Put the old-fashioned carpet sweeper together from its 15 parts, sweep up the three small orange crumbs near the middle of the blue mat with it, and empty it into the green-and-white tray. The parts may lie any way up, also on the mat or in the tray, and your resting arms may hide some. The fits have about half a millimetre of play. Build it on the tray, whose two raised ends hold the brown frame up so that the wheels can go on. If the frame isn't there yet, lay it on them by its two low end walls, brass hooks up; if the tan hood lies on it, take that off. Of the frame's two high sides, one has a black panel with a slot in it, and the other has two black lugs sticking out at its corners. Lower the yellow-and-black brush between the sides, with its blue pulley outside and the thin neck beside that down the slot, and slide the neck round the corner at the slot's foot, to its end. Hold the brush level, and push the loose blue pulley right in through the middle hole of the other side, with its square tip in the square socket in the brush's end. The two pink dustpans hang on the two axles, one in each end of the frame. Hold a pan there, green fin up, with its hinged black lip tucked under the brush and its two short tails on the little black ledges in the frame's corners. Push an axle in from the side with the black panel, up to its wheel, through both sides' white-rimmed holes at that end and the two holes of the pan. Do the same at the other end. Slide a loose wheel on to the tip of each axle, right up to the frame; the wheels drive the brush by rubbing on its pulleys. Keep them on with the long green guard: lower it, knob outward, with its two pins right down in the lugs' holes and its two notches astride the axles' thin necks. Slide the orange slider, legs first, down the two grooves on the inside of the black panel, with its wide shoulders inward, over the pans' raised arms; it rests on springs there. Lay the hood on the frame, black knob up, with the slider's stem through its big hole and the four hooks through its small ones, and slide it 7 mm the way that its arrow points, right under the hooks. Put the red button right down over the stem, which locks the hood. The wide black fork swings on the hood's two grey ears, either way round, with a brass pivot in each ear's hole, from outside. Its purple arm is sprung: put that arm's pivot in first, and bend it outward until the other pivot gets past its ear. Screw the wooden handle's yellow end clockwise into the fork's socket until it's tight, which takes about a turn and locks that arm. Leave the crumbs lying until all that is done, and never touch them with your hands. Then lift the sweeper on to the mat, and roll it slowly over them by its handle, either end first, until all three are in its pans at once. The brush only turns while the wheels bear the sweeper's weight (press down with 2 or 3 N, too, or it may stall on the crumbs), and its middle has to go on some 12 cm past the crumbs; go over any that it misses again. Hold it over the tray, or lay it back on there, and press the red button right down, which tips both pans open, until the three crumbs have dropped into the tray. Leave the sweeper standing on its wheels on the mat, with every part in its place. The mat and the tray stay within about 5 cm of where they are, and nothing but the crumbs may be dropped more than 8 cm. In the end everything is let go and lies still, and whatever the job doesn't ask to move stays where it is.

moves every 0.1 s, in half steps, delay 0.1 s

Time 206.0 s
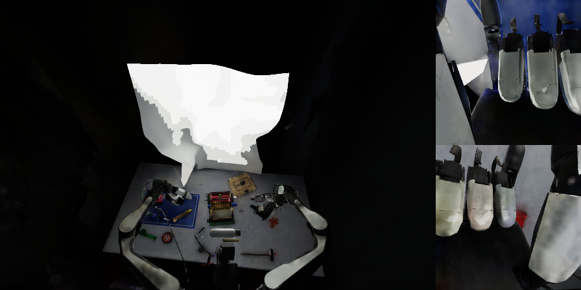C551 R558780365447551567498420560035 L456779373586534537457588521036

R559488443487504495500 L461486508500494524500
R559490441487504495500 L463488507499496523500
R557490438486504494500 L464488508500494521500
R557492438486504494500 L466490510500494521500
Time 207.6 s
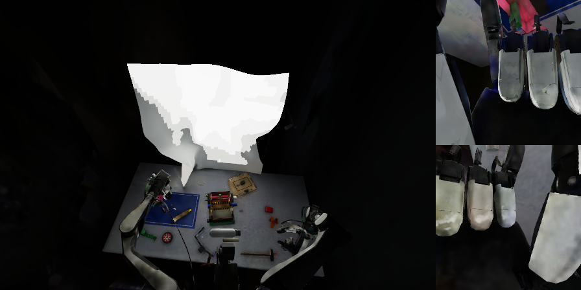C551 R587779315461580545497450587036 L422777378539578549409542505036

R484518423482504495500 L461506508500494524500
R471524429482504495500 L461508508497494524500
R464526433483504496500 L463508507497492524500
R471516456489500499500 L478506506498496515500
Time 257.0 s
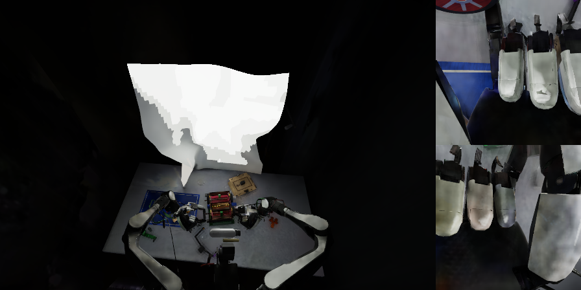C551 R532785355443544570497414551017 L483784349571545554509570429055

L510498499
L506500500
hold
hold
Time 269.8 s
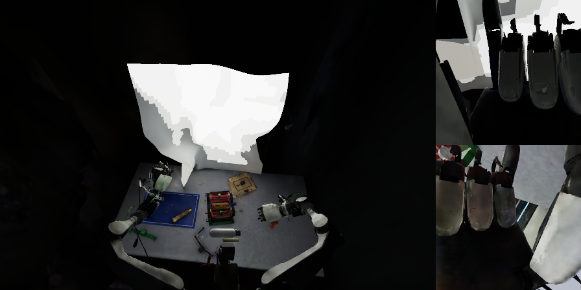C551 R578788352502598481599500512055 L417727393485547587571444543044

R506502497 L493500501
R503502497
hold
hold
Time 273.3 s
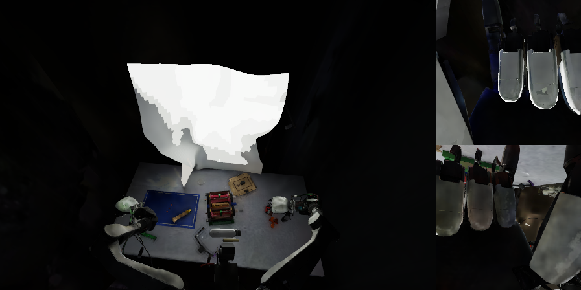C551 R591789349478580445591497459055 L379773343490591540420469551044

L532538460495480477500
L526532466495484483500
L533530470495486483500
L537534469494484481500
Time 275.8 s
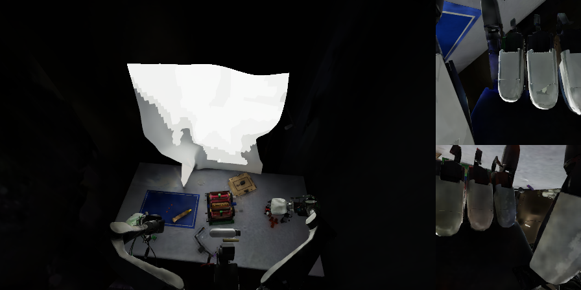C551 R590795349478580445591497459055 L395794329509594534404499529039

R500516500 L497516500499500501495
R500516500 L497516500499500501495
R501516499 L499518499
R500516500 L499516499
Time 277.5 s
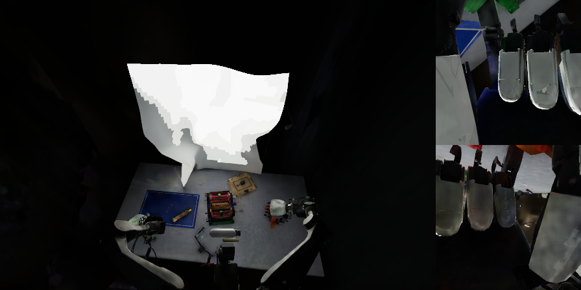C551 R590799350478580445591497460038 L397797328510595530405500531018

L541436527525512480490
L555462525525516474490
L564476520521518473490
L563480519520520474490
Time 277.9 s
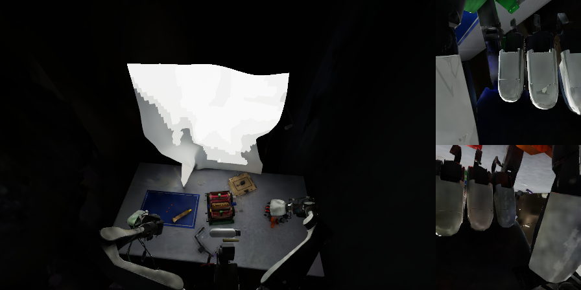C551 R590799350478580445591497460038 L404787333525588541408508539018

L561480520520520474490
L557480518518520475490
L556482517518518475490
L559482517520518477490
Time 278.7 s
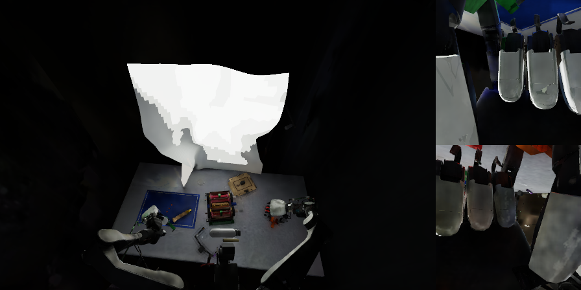C551 R590799350478580445591497460037 L430781342564556552427524564018

L554490518519520480490
L556490520519520480490
L557492518519520480490
L556490520519520480490
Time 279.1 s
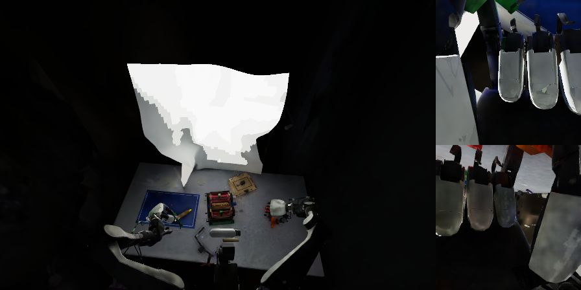C551 R590799350478580445591497460037 L442778346579536550440525576018

L557492521521520478490
L560492521520520477490
L560494521520520477490
L561490523521518476490
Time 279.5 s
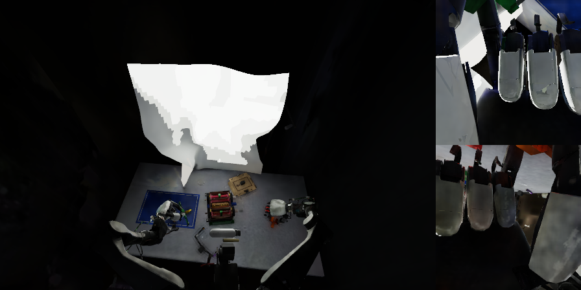C551 R590799350478580445591497460037 L455776351590513541457522588018

L563488524522518477490
L564490526522518474490
L564490526522518474490
L564490526522518474490
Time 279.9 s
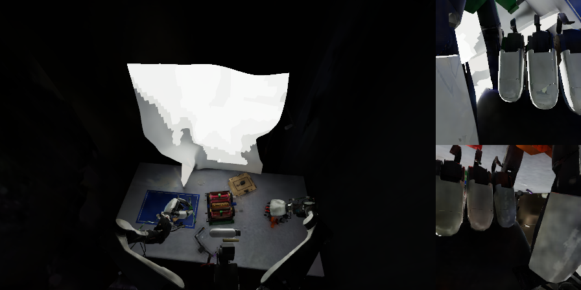C551 R590799350478580445591497460037 L465774355595495531470516594018

L561488523521518476490
L543492518515512484490
L535492517513508488490
L533490516512508486490
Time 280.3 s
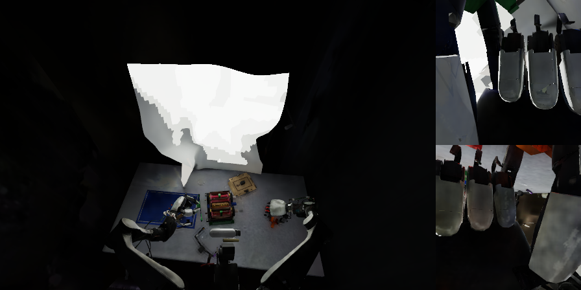C551 R590799350478580445591497460037 L475773358596479520482509598018

L530488516512508486490
L525492513510506491490
L521492511509506492490
L514492509506504495490
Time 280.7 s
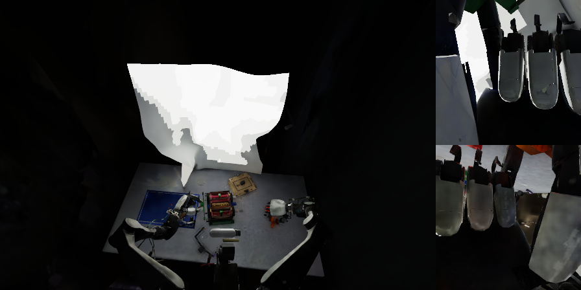C551 R590799350478580445591497460037 L481772360595470513487504599018

L511496509504502496490
L511498509506502495490
L512500508507502493490
L515502508507504493490
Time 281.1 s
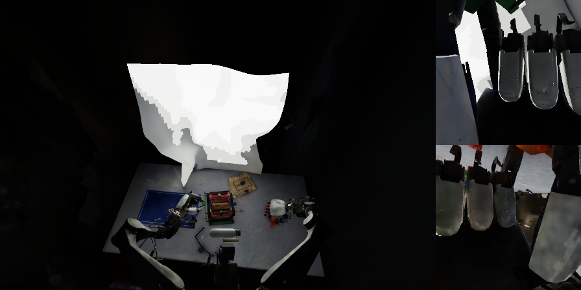C551 R590799350478580445591497460037 L482773361594468511489501599018

L511500506504502496490
L505496506
L501492504
L501492504
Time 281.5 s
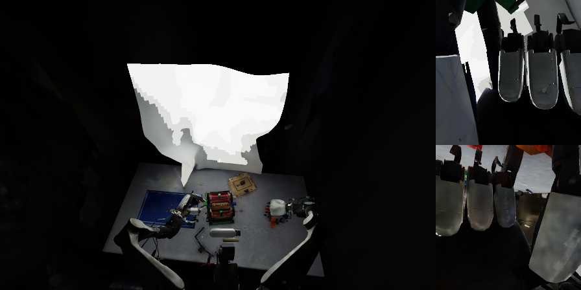C551 R590799350478580445591497460037 L484773361594466509490501600018

L500492503
L500492503
L500494503
L500496503
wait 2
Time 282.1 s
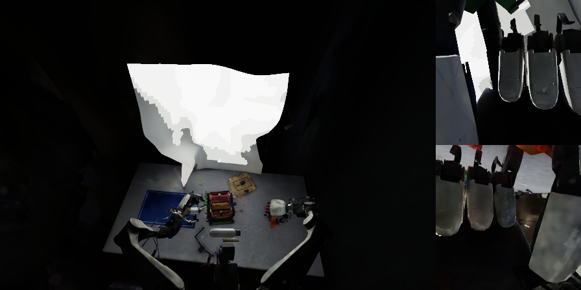C551 R590799350478580445591497460037 L484773361593465509490500600018

hold
L497506500
L494514503499498499490
L491518502
L494520500499498499490
L496516498
L499516499
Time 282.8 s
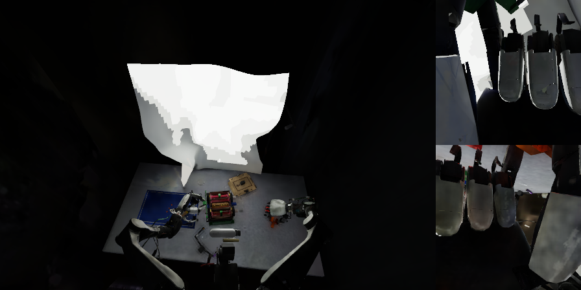C551 R590799350478580445591497460037 L483775362593464510489499599018

L500516497
L500514497
L500510497
L499506499
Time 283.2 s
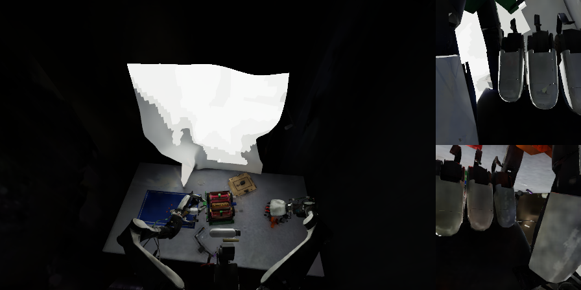C551 R590799350478580445591497460037 L483776362593464510489499599018

L499504499
L499504499
L499504499
hold
hold
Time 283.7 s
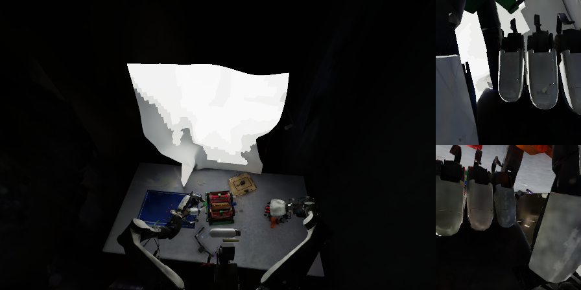C551 R590799350478580445591497460037 L483777362593464510489500599018

hold
hold
L500502497
L500502497
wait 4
L500506500
L500510500
L500514500
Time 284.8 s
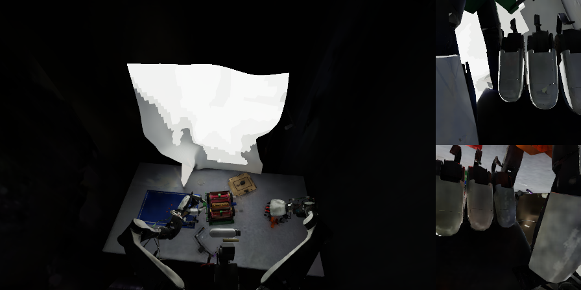C551 R590799350478580445591497460037 L483778362593464510489500599018

L500514500
L500510500
L499506499
hold
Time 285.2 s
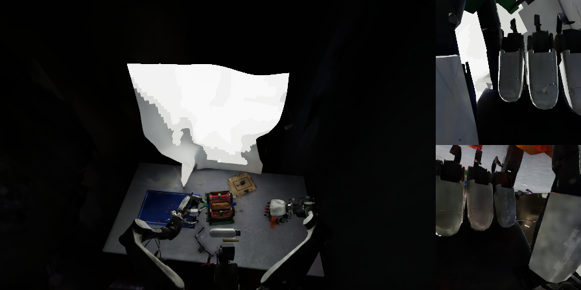C551 R590799350478580445591497460037 L483779362593464510489499599018

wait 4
L500508500
L500512500
L500516500
L500516500
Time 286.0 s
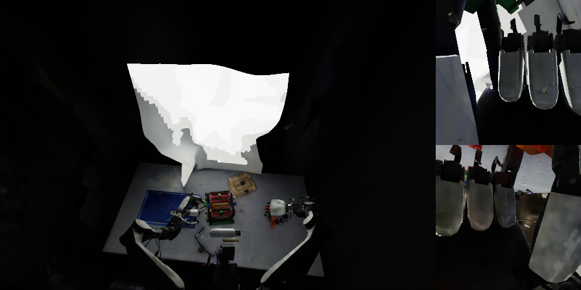C551 R590799350478580445591497460037 L483780362592463510489500599018

L500512500
L500506500
hold
hold
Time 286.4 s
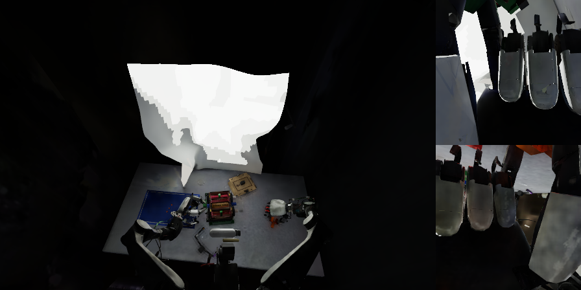C551 R590799350478580445591497460037 L483782362592463510489500599018

hold
L500502500499500499520
L500502500499500499520
L500502500499500501516
L501498501500500500510
L501496501501500499507
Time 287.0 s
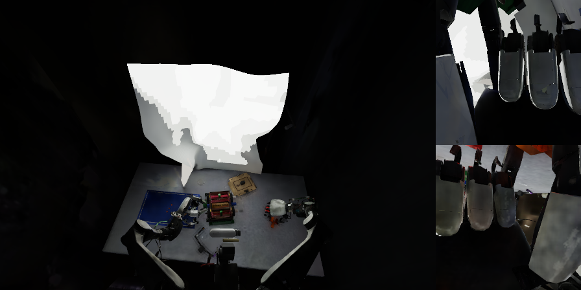C551 R590799350478580445591497460037 L483783362593464511489501599026

L501496501501500499506
L501498501500500500505
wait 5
L483492496
L470486497
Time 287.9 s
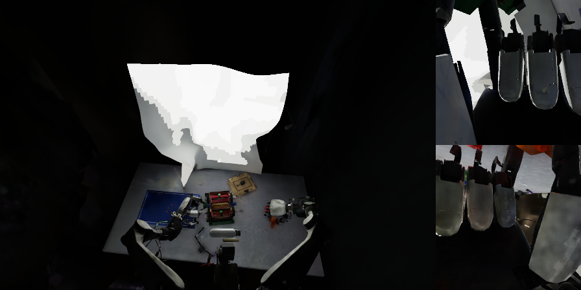C551 R590799350478580445591497460037 L483782362593464511489501599028

L465482497
L473488500
L477490499
L480492499
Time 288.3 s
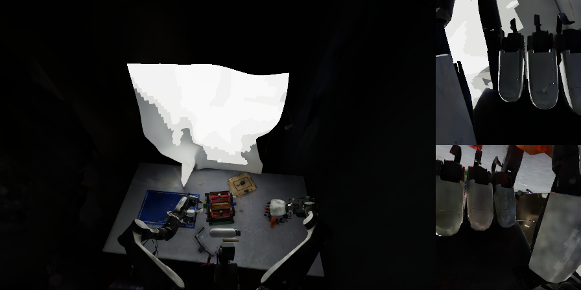C551 R590799350478580445591497460037 L478780361593464511489501599028

L480494496
L482494498
L482494498
L485494498
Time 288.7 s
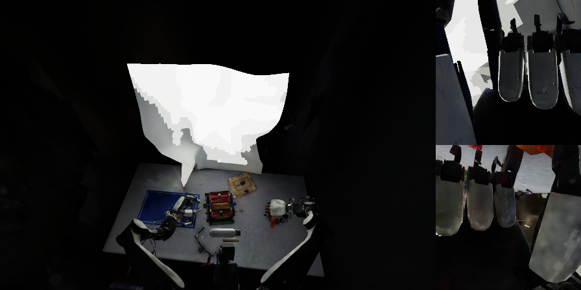C551 R590799350478580445591497460037 L475779361593464511489501599028

L485494498
L490494498
L494498500
hold
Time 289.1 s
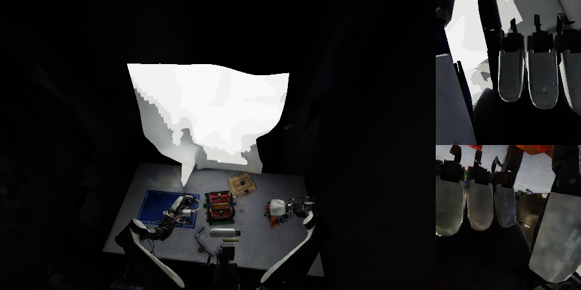C551 R590799350478580445591497460037 L473778361593464511489501599028

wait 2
R497462500 L501478472509506510496
R496422501499502501490 L502456449520510522500
R468410510492510510490 L503440441524514524500
R444420521489518518490 L502436449526512522500
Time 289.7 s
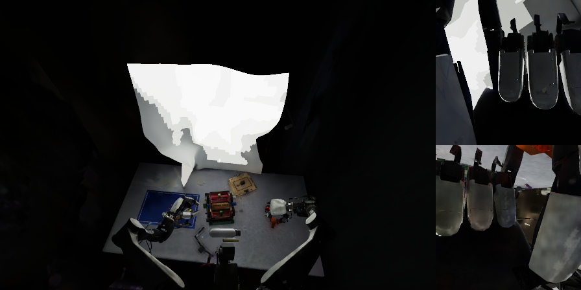C551 R589792348477578442591496459037 L474774355596472504494492599028

R431442525488520522490 L502444460524512524500
R426460516485518522490 L504448466522512521500
R446474512489512515490 L501462477516508515500
R447474513491512517490 L502464482516508515500
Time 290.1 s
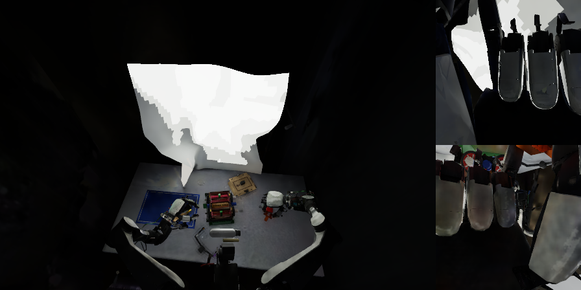C551 R577782352460569439585503447037 L475764347599487492505476597028

R441470516485516519490 L505462482520508519500
R448474515488514516490 L506466483516508515500
R446474514491514517490 L506464486516508515500
R437472511485516519490 L506464486517510519500
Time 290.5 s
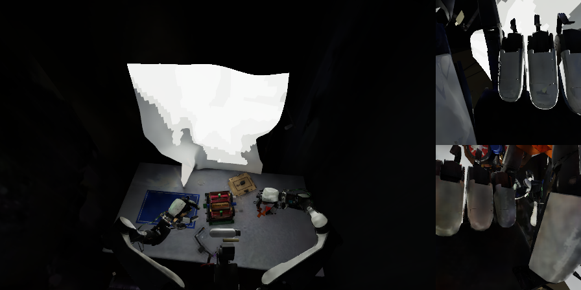C551 R568777355447558438579507439037 L476759343599500486513466593028

R444474507488512516490 L506468489515508516500
R443472511488512516490 L508468490518508516500
R439470513485516519490 L509466489520510519500
R447474510488514516490 L508468490516508515500
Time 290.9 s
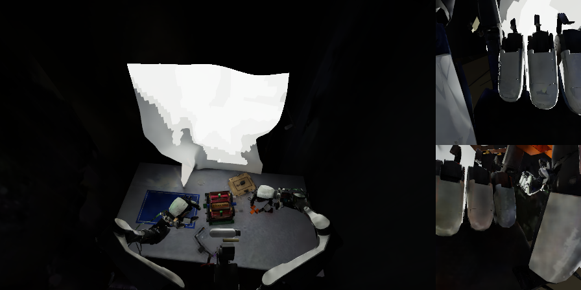C551 R557772357435546439572509431037 L478754340597515481524458588028

R446474509488512516490 L507466496516508515500
R439470510484514518490 L509468495519508521500
R447474510488512516490 L507470496516508515500
R444474507488512516490 L509470498516508515500
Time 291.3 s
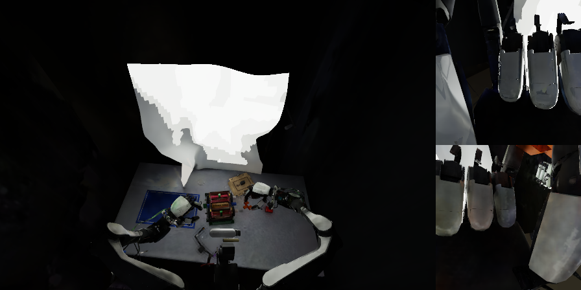C551 R548767360425532443563510423037 L479749339593529477534452581028

R437472511484516518490 L510470502520508519500
R446474509487512515490 L508472500518506516500
R443474506488512516490 L510470502519508515500
R437470508485516519490 L511472503520510519500
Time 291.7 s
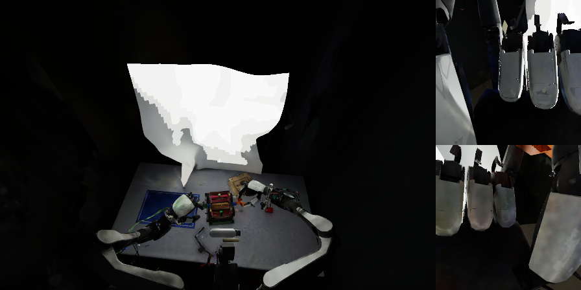C551 R538762362416519449554509416037 L481745338588542476545448573028

R446474506488512516490 L510474505516508515500
R442476501487510515490 L511472509516506515500
R437472508484514518490 L512472510520508519500
R446474506487510515490 L511472509518508514500
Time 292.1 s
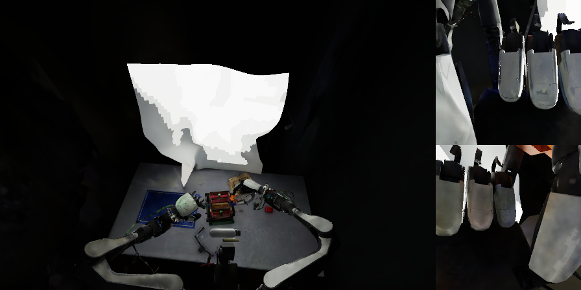C551 R528757365410505457543506410037 L483742339580555476556447564028

R442474501487510515490 L512472513518506514500
R436470507485516519490 L512474516520508519500
R445474502488510516490 L512474513519506515500
R439476496487508515490 L513472520521506514500
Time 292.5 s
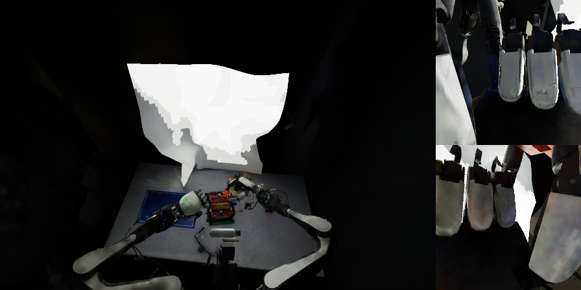C551 R516751367406489468533502405037 L486737340570568478567447552028

R435470505484514518490 L515476522522508518500
R443472503485508516490 L513476523521506514500
R438472497488506516490 L516474526521508514500
R437472505486512518490 L516478526520510517500
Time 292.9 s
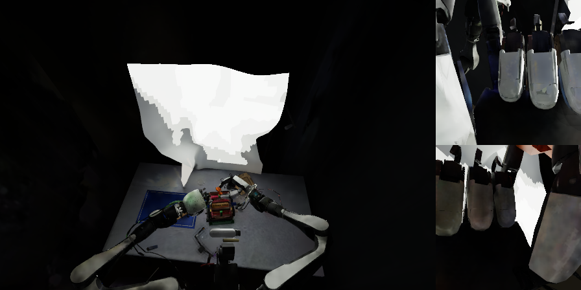C551 R507747369405477479523495403037 L488735343561577482576451543028

R443472500488510516490 L516478529522508515500
R462482491492502510490 L520476534522508515500
R482492492 L521480535522508518500
R494496497 L520478534521508514500
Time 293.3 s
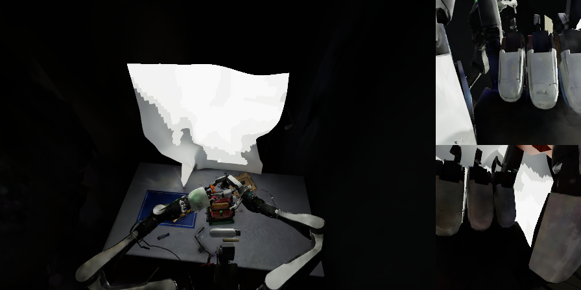C551 R499743369406469484520491403037 L491732348549586489584456532028

L520482528517508509500
L516488523512506508500
L513492520510504508500
L512492516508504506500
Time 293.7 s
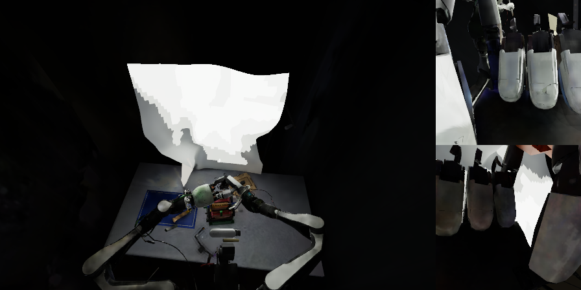C551 R499743369406469484520491403037 L493731352543590494588460526028

L510492517508504506500
L509494516508504506500
L510494517508506506500
L509494510504504504500
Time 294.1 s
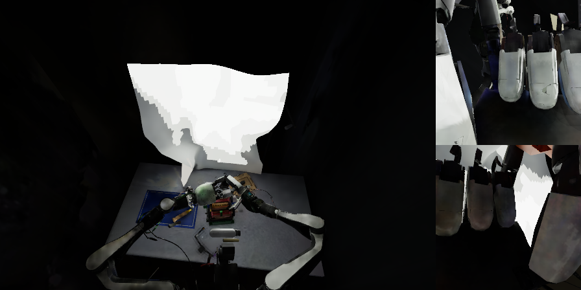C551 R499743369406469484520491402037 L494730355539592498590463522028

L505494506
L504496502
L501496501
hold
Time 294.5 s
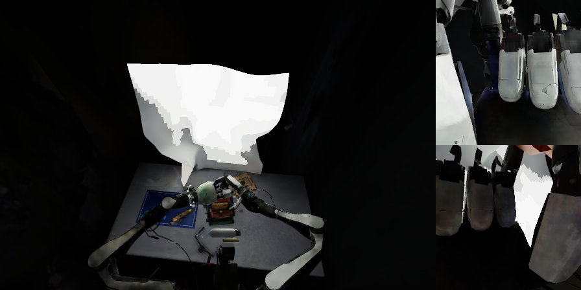C551 R499743369406469484520491402037 L495730356538593498591463521028

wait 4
L496510520499502499494
L494518535496504498494
L491522538492502500495
L493520534493502501500
L496516525
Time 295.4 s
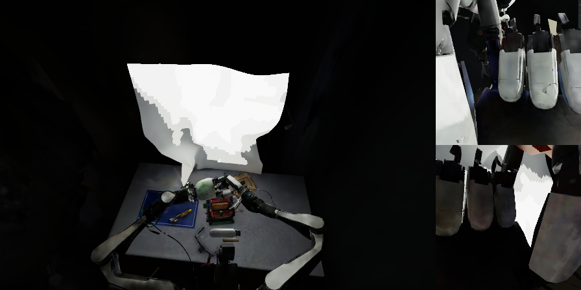C551 R499743369406469484520491402037 L494731362539592495591463520023

L499514520
L496512517
L498510515497502500500
L499508511
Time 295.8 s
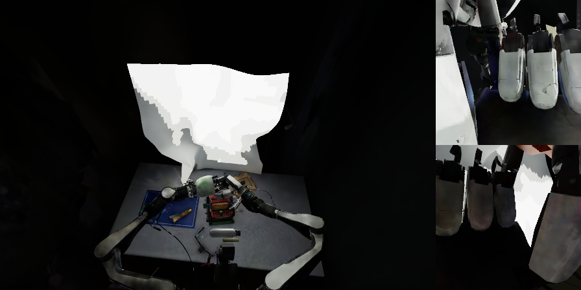C551 R499743369406469484520491402037 L493733365539592494591463519023

L498508513497502500495
L498508513499500501495
L498510513
L500508506499500501482
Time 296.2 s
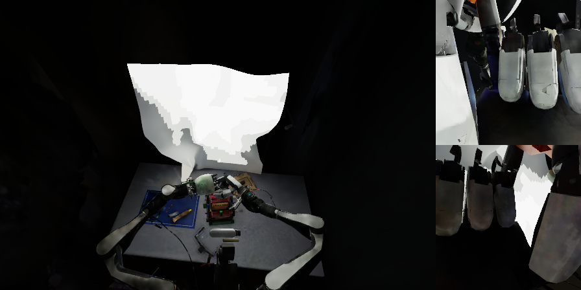C551 R499743369406469484520491402037 L493734368539592493591463519019

L501506501499500501483
L500502500500500500491
hold
hold
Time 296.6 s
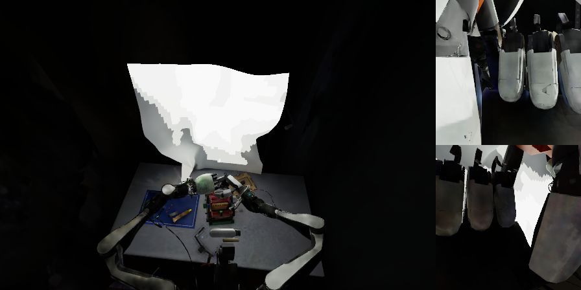C551 R499743369406468484520491402037 L493734368539592494591463519004

hold
hold
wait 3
R500500500500500500520
R500500500500500500520
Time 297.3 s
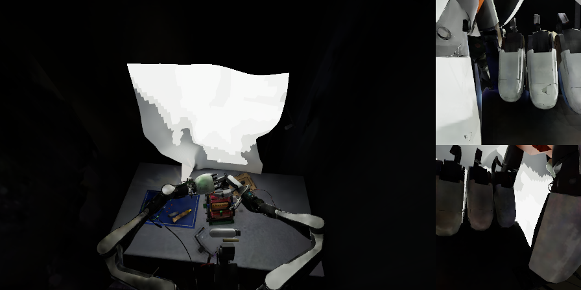C551 R499743369406468484520491402037 L493734368539592493591463520004

R500500500500500500516
R500500500500500500510
R500500500500500500507
R500500500500500500506
